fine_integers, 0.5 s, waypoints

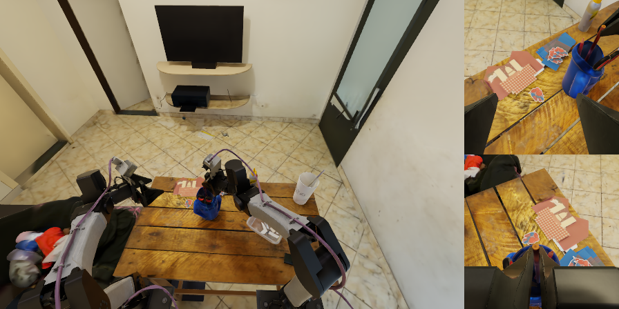R 356 64 218, 46 84 -27, 88 -48 -1, 6. L 323 250 241, 73 -65 -22, -64 -76 12, 86. Camera -88 -64 832, 70 2 -71, 3 -100 0
35599,6445,21764,-18193,-10666,-13677,625,32309,25027,24119,20211,-6375,15433,8625

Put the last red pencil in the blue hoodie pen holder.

36504,5723,18363,-18644,-10521,-13330,0,32308,25027,24116,20211,-6374,15432,8700
